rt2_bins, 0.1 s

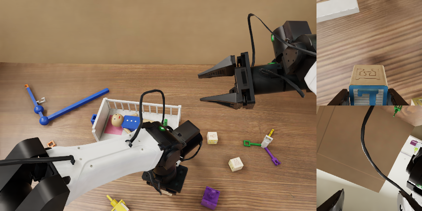R 333 -73 340, 3 97 -26, -91 -8 -41, 49. L 218 4 60, -1 -7 -100, -32 -94 7, 30. Camera 7 -5 703, 60 6 -80, 5 -100 -4

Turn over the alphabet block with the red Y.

0 128 127 128 128 128 128 116 127 129 126 128 129 128 206
